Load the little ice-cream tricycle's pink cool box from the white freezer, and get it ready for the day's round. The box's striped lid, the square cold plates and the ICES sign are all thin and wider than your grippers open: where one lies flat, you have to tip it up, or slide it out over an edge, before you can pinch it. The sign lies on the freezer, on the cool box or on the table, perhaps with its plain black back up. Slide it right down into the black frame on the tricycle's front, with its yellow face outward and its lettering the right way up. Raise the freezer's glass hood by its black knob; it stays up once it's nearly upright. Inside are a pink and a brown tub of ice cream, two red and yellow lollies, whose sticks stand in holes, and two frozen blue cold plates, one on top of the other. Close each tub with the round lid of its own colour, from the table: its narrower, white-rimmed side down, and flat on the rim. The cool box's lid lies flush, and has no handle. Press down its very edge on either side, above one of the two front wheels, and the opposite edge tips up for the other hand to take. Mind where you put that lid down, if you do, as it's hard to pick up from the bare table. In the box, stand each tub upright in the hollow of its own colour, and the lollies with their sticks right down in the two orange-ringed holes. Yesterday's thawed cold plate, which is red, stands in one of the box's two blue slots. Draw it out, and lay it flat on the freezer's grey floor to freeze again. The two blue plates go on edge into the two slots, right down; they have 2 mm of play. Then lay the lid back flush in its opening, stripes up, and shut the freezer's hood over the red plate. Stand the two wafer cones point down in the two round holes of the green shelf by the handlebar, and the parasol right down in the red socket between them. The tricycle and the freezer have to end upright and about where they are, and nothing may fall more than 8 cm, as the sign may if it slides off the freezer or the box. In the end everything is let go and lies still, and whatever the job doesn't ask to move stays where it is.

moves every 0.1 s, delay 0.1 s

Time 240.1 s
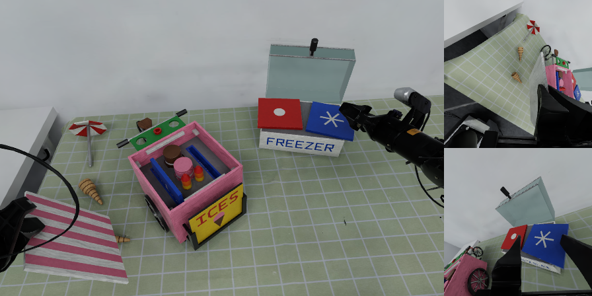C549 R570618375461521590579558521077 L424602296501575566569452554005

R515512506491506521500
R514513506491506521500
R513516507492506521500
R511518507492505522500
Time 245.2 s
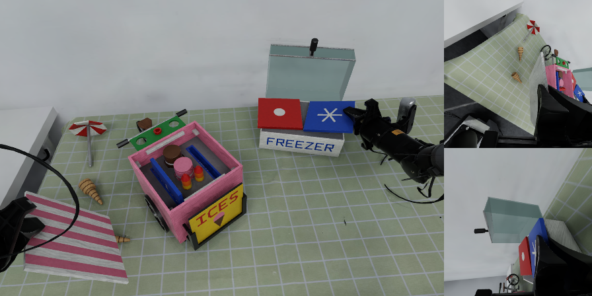C549 R574629389466517592526596492008 L424602296501575566569452554005

R498462493503499489493
R487456490505498484493
R473456486506497480493
R460459483505495478493
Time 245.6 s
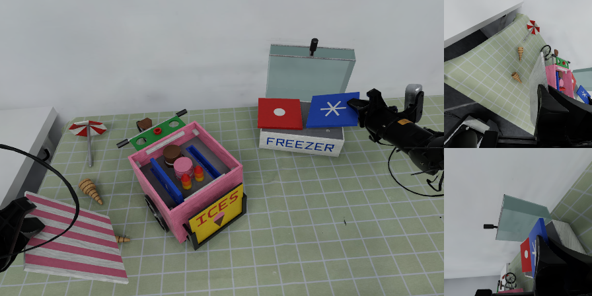C549 R571617385467521592542590495008 L424602296501575566569452554005

R458465483504495482493
R463470485504496485493
R467473487503497488493
R468475488503497489493
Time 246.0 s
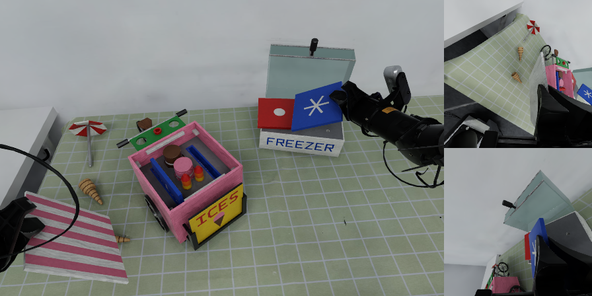C549 R558609380465525590559581500008 L424602296501575566569452554005

R467475488503497489493
R466476488503497490493
R466476488502496490493
R466477488502496490493
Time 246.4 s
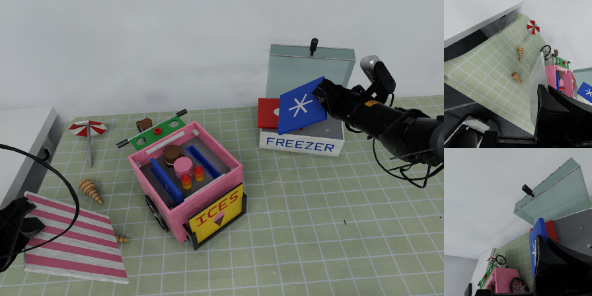C549 R545603376464529589569572505008 L424602296501575566569452554005

R466476488502496490493
R466473489503495490493
R465471489504495491493
R465471490504495491493
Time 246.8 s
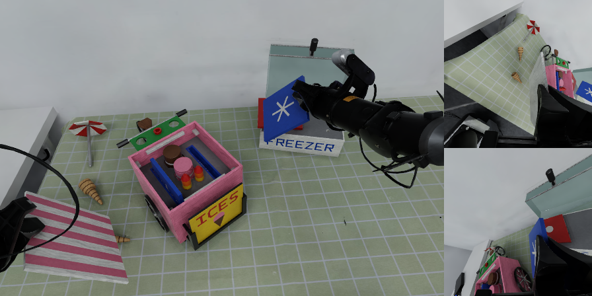C549 R532598370462535586579560510008 L424602296501575566569452554005

R464472489503494491493
R463473489502494491493
R464473489502493491493
R463474488503493490493
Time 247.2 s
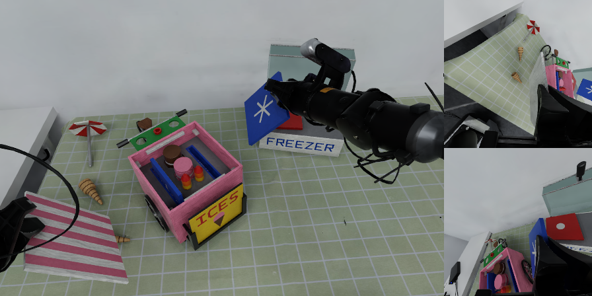C549 R520593366460539583584552516008 L424602296501575566569452554005

R463474488502492489493
R464475489502492489493
R464478489502490488493
R462483488500490489493
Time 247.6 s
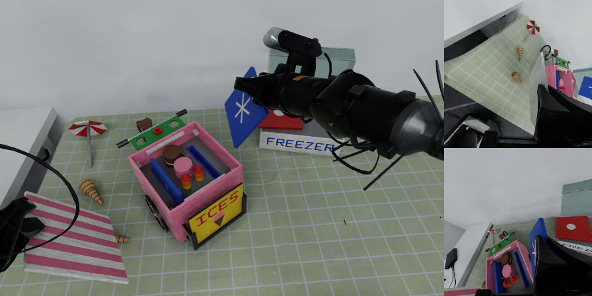C549 R508587361457545579588540525008 L424602296501575566569452554005

R468490491500491490493
R466494491499490488493
R464495491499489486493
R474496494499492490493
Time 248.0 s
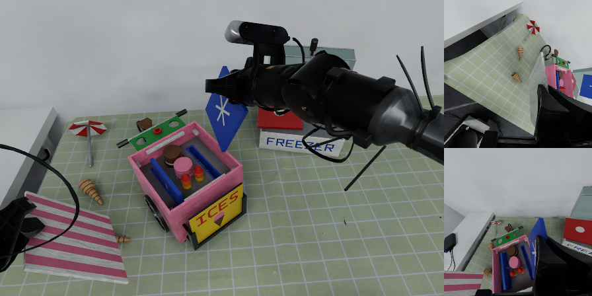C549 R495584356454553571589526538008 L424602296501575566569452554005

R475500494499491490493
R474502494499489489493
R475507495498487486493
R475511494497485485493
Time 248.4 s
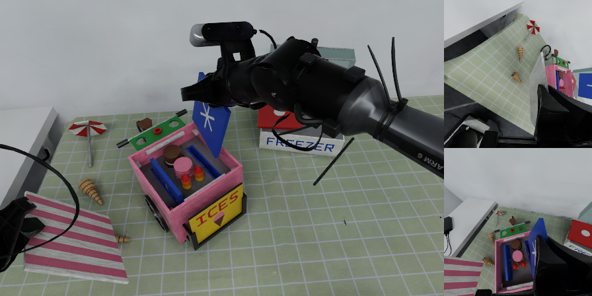C549 R486585353453561564586515549008 L424602296501575566569452554005

R483519497497486485493
R491524501497488486493
R496519503498492491493
R498515504500496496493
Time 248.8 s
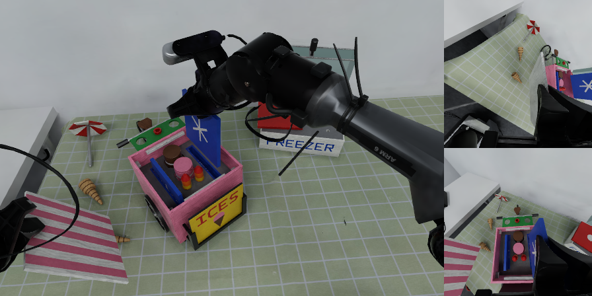C549 R482592350455572553579504561008 L424602296501575566569452554005

R499511505
R500510506
R500508507
R500506507502502502493
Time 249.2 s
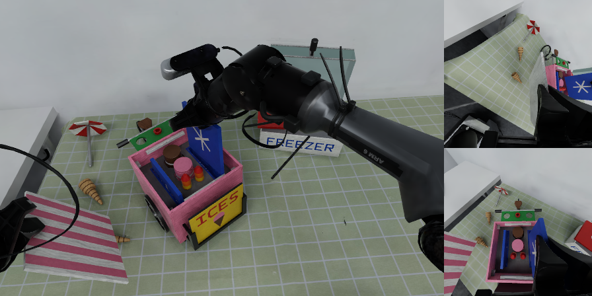C549 R482596350455573552578503563008 L424602296501575566569452554005

R500507507
R501506507
R501506507
R501505507
